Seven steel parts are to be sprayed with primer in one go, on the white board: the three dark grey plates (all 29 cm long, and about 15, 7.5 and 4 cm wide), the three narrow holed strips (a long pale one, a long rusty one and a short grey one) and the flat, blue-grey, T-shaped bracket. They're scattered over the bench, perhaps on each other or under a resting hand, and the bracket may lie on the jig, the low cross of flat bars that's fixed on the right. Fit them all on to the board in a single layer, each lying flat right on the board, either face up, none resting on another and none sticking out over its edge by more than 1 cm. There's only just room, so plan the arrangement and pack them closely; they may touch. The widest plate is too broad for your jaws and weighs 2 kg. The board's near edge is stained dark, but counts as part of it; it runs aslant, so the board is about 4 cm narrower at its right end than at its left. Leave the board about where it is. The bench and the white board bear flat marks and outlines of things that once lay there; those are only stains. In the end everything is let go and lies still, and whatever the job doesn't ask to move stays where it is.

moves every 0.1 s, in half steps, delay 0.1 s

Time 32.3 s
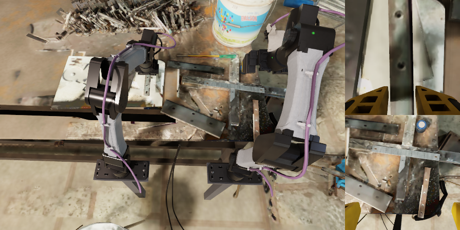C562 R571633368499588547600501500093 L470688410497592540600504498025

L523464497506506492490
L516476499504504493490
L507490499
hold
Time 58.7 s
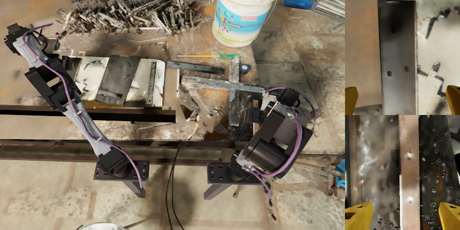C562 R591702357504590543598504483066 L372680408503592539600497497092

R506532497493500493500
R503528494492500494500
R501522493490500496500
R500518492490500496500
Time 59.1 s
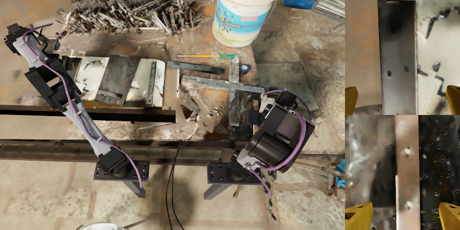C562 R591705357505590542598503483066 L372680408503592539600497497092

R500514492490500496500
R499514490489500497500
R499514490490500499500
R499514490490500499500
R497514492490500499500
R497514492490500499500
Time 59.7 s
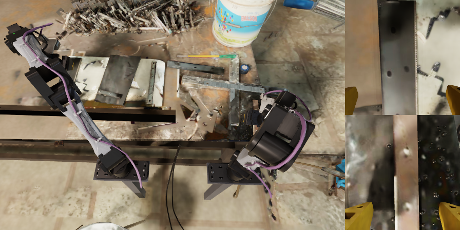C562 R591706358506590542599502483066 L372680408503592539600497497092

R496514490492500500500
R497512489492500503500
R496512487492500503500
R494512489492500503500
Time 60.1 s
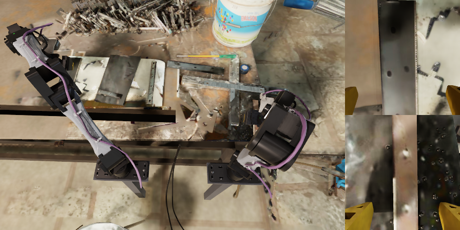C562 R592706358507591542599500484066 L372680408503592539600497497092

R493512487493500504500
R493512487493500504500
R492512489493500504460
R493512487493500504460
R491506486493500504460
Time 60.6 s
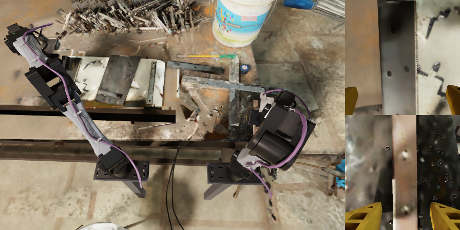C562 R592706358507590542599500484027 L372680408503592539600497497092

R490506484493500504473
R490506484493500504476
R490506484493500504476
R490506484493500504476
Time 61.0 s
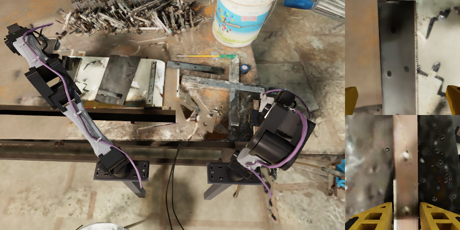C562 R592706358507590542599500484025 L372680408503592539600497497092

R493500490494500503490
R496492499499500501490
R499472504503498500490
R500454511506498500490
R501430510
R504408513507498496490
R509394514508500494490
R510388513510500493490
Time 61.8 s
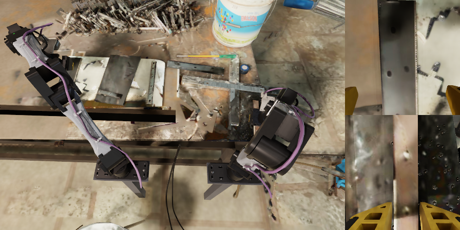C562 R591699357505592539599502483025 L372680408503592539600497497092

R507408510507500496490
R503428506504500496490
R503450506506500497490
R504458510508500494490
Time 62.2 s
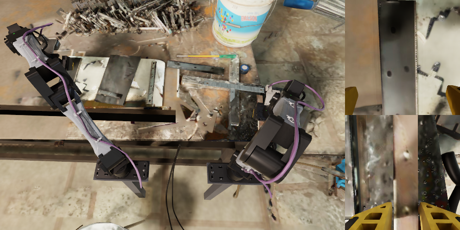C562 R591692356504593537599502483025 L372680408503592539600497497092

R509458517513500493490
R513456521514500491490
R513454524516500490490
R514454525516500490490
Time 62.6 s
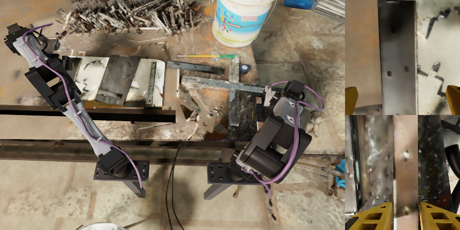C562 R590692355504593535599503483025 L372680408503592539600497497092

R513460524514500491490
R509474517511500494490
R503490508
R501498504
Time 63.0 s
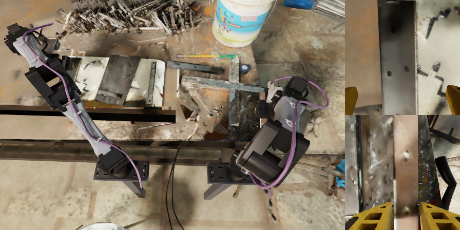C562 R592687357507591540599500483025 L372680408503592539600497497092

R501500504
R501500504
R501500504
R501500504
R501500504
R501500504
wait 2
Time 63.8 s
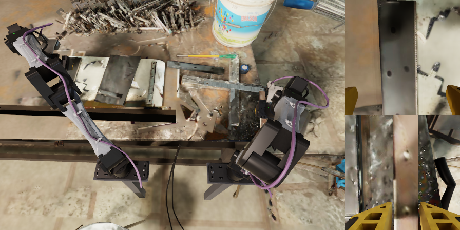C562 R592686357508591541599499483025 L372680408503592539600497497092

hold
hold
hold
R497502497
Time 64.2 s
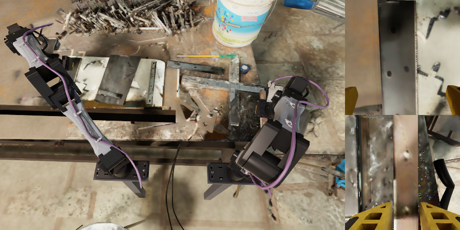C562 R592686358508590542599499483025 L372680408503592539600497497092

R489502503
R482502507
R460502517499498501490
R443500526
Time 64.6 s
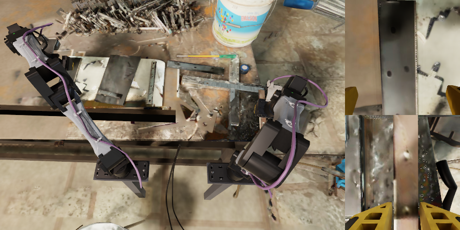C562 R589686359506590543599500485025 L372680408503592539600497497092

R422500535497500500490
R411500541496504499490
R398498551496508496490
R394496561497512494490
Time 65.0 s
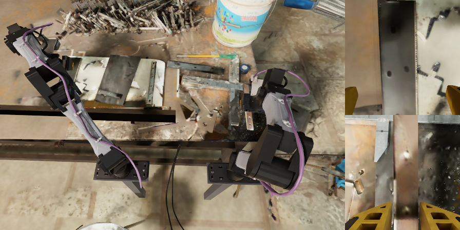C562 R571686366499590543600503495025 L372680408503592539600497497092

R394492572499514493490
R398486582503518492490
R398482588506518492490
R395482588506518492490
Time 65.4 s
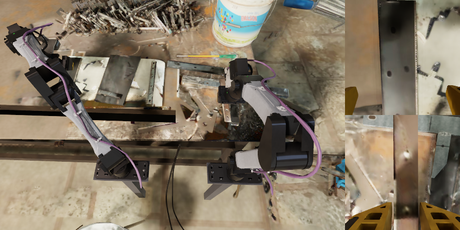C562 R548686376496592540600504500025 L372680408503592539600497497092

R393484588506516492490
R391486586506516492490
R390488582506514492490
R391492578503512489490
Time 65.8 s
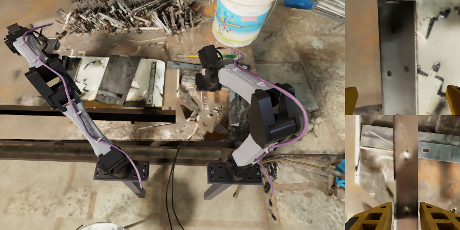C562 R526683390494591542600506501025 L372680408503592539600497497092

R401496568500510489490
R411502558497510486490
R435508542496510484490
R452510531494510483490
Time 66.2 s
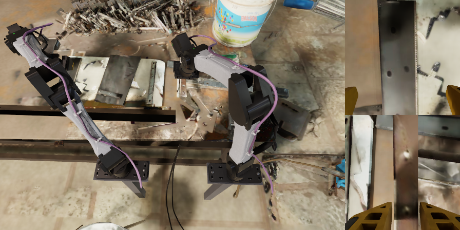C562 R505681403491589545600509502025 L372680408503592539600497497092

R477514517494510480490
R493514510494510480490
R510518501494510480490
R517518497494508480490
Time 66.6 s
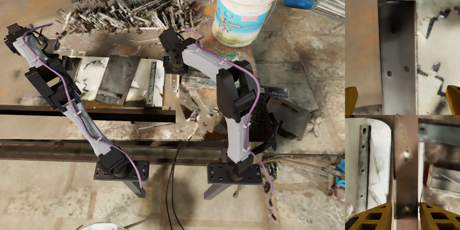C562 R499680406491589544600509501025 L372680408503592539600497497092

R521518496496508482490
R520516497496506482490
R518516499497506483490
R518516499499506482490
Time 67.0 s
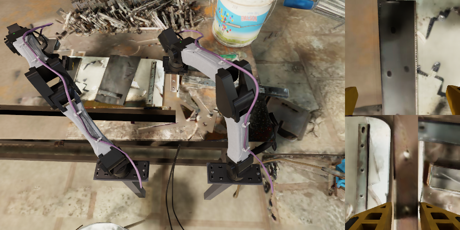C562 R499680406493590543600508500025 L372680408503592539600497497092

R517514497499506484490
R514510497499504487490
R511502500500504492490
R506498503
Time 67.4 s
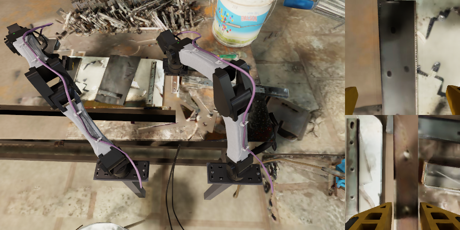C562 R501683405500591542600501498025 L372680408503592540600497497092

R503498503
hold
hold
hold
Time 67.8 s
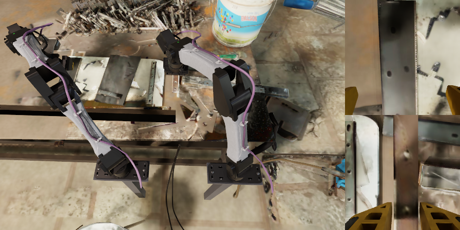C562 R501682405501591542600500497025 L372680408503592540600497497092

R492504500
R486508500
R469516500
R455524500
R441532500500502503490
R435536500
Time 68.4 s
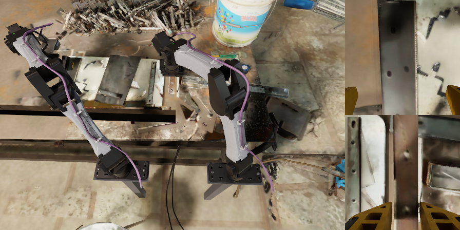C562 R495686405501591542600500498025 L372680408503592540600497497092

R441542503501506501490
R449544506501506501490
R469548506501506501490
R483548509503506503490
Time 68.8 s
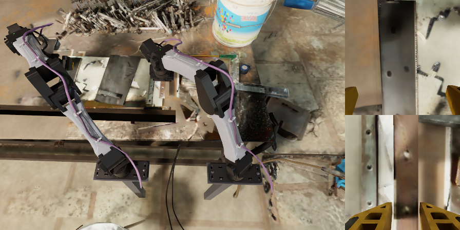C562 R486693404501592540600499498025 L372680408503592540600497497092

R492542511506506503490
R494542514507504504490
R499544507
R501546501501500501490
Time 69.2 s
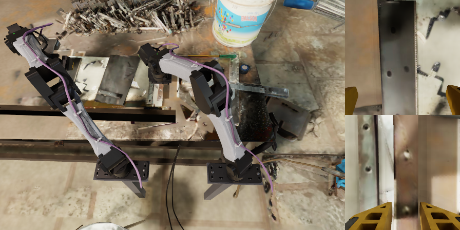C562 R485699405502591541600500496025 L372680408503592540600497497092

R501538499
R500528500500500500490
R500520500
R499518501
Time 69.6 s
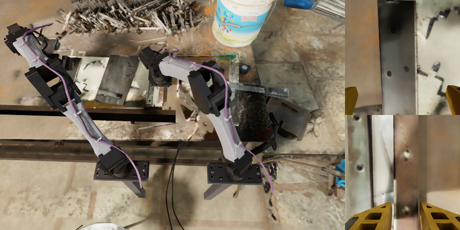C562 R486702405503592540600499496025 L372680408503592540600497497092

R499514501
R499512501
R499510501
R499512501
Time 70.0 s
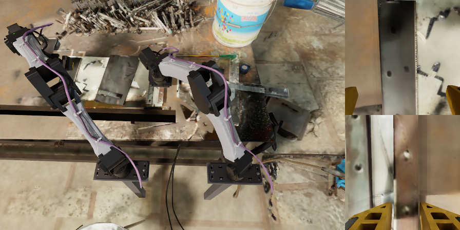C562 R485703405503592540600499496025 L372680408503592540600497497092

R500510500
R501508499
R503508497
R504506496
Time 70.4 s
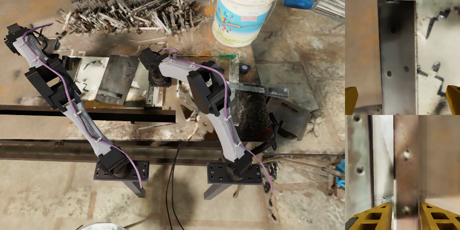C562 R485703405502591541600500496025 L372680408503592540600497497092

R503506494
R504506493
R504506493
R504506493
R504504493
R504504493
R504504493
R504504493
R503504494
R503504494
R503504494
R501504496
R501504496
R501504496
R501504496
R501504496497500500514
R501504496497500500507
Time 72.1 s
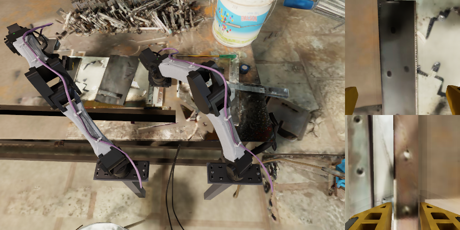C562 R485703406502591542600500496025 L372680408503592540600497497092

R501504496497500500506
R500504497
R503502497
R503502497
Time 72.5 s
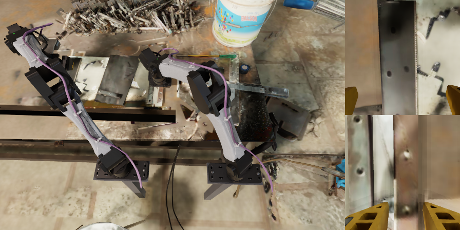C562 R485703406502591542600500495032 L372680408503592540600497497092

R503502497
R499472513507502501500
R494440528516504504500
R496414527514502506500
R493388527514502506500
R492366531517500508500
R493352533518496510500
R507370530520486508500
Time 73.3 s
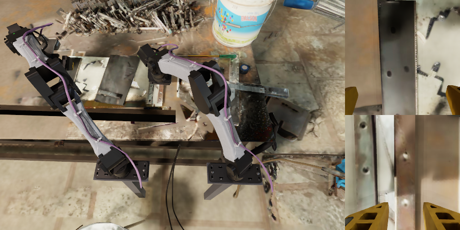C562 R485697406503592540600498496032 L372680408503592540600497497092

R516384530520476508500
R533404541523460508508
R545426548525448508508
R551440562531432511512
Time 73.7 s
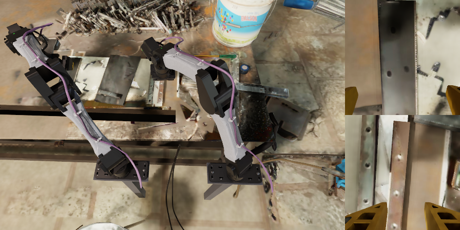C562 R492692404500593537599496510039 L372680408503592540600497497092

R545436579537420517508
R537418596547412524512
R531404605552406530508
R527396606557402534511
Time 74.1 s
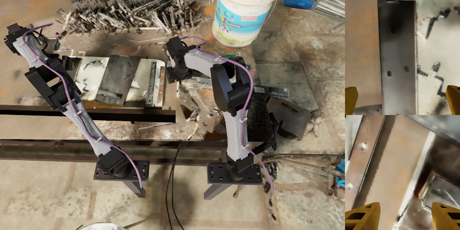C562 R507696410484593534591501541054 L372680408503592540600497497092

R527396603557400537507
R530398598557398537511
R530404595554398537508
R527418589548402534510
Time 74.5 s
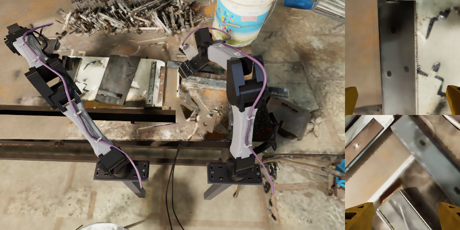C562 R517690422455583533567507574068 L372680408503592540600497497092

R528440562538406530507
R523454537528418525507
R518456518521428524500
R508456506517444520500
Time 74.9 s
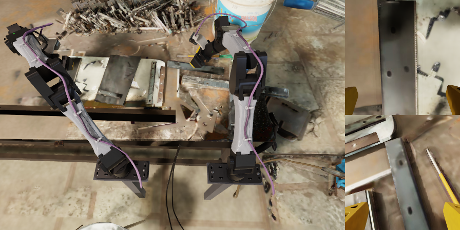C562 R524687433438575523538503592076 L372680408503592540600497497092

R504458496514458517500
R499464487509472514500
R496466490508482511500
R497468497510490510500
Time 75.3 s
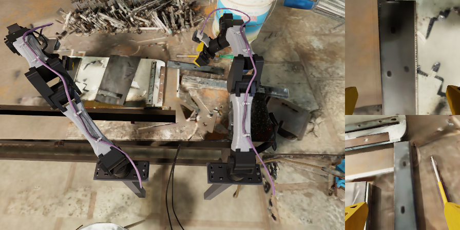C562 R525686433430571511520504598077 L372680408503592540600497497092

R499468504511494508500
R501468510513496507500
R501468510513496507500
R501470513513498507500
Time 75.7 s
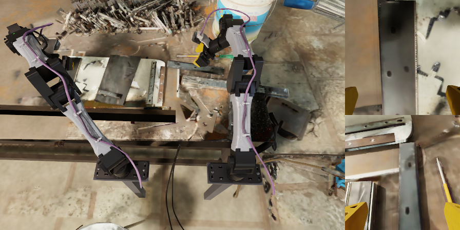C562 R525685432429570510517504598077 L372680408503592540600497497092

R501474513511498506500
R501480510508500503500
R499484507507500501500
R499492504
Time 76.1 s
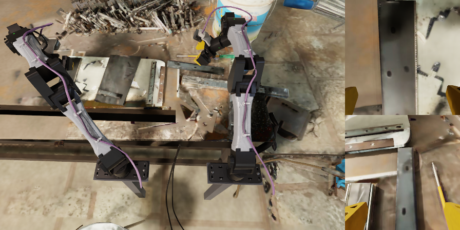C562 R525683433427567512517501599077 L372680408503592540600497497092

R499494504
R499494504
R499494504
R500494503
R499494501
R499494501
R499494501
R499494501
R499496501
R500496500
R500496500
R501496499
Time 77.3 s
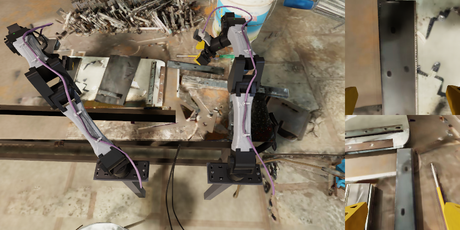C562 R525683433427567512517500599077 L372680408503592540600497497092

R501496499
hold
hold
hold
